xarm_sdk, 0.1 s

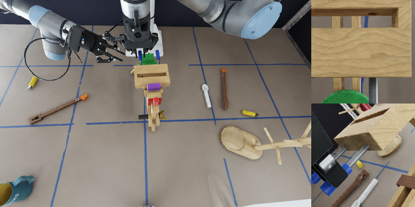R 377 -99 265, 25 89 -38, 61 -45 -66, 27. L 409 -14 309, -10 0 -99, 5 -100 -1, 28. Camera 807 5 703, -41 7 -91, 6 100 5
right.set_servo_cartesian([376.9, -98.9, 264.8, -120.0, -40.9, 5.1])
right.set_gripper_position(257)
left.set_servo_cartesian([409.1, -14.1, 309.4, -179.4, 5.8, 2.8])
left.set_gripper_position(267)

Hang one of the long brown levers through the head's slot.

right.set_servo_cartesian([376.8, -98.8, 264.7, -120.0, -40.8, 5.2])
right.set_gripper_position(259)
left.set_servo_cartesian([410.3, -13.9, 321.4, -179.5, 5.8, 2.8])
left.set_gripper_position(266)
